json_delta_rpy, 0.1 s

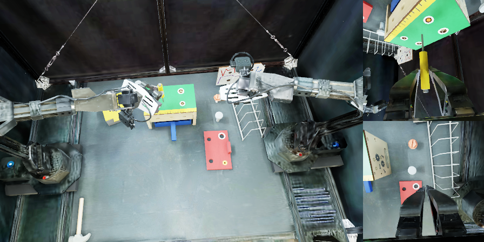R 135 -244 211, 31 -2 -95, -2 -100 1, 0. L 183 29 241, 50 -53 -69, 72 70 -2, 16. Camera -287 -20 983, 42 -2 -91, -9 -100 -2

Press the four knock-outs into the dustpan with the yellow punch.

{"left": {"position": {"x": -0.6, "y": 2.6, "z": -1.1}, "grip": 0.00}}
